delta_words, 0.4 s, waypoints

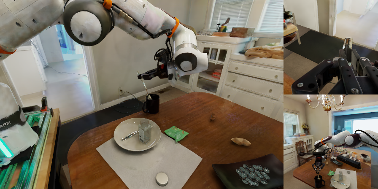R -10 266 745, -87 31 37, 40 1 92, 16. Camera 485, -1 46 89, 100 2 0

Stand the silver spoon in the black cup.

R right 13 down 36 near 3 ccw 2 tipright 2 close 16
